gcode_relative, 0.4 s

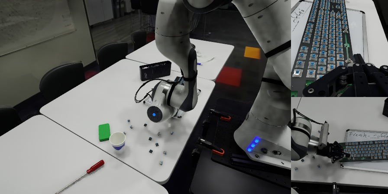R 370 -160 75, 0 -88 -47, -99 -5 10, 2. Camera 154 567 689, 41 -68 -60, -87 -50 -2

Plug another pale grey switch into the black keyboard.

G91 G1 X0.1 Y0.0 Z-3.2 A0.0 B0.0 C0.0 S0.2
